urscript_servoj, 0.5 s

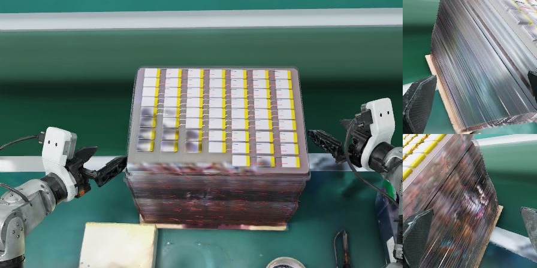R joints -58 -51 4 35 48 52 42, 434 -199 214, 72 59 -37, 46 -80 -38, 82. L joints -41 67 5 6 -76 64 -22, 372 198 224, 72 -58 -38, -45 -80 39, 82. Camera 0 1 925, 51 4 -86, 2 -100 -3
servoj([-1.0104, -0.8841, 0.0752, 0.6161, 0.8291, 0.9077, 0.7260]) # right
rq_move(2) # right
servoj([-0.7096, 1.1630, 0.0920, 0.1055, -1.3190, 1.1174, -0.3804]) # left
rq_move(2) # left

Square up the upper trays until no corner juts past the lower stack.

rq_move(0) # right
servoj([-0.6936, 1.1781, 0.0884, 0.1210, -1.3007, 1.0981, -0.4265]) # left
rq_move(0) # left
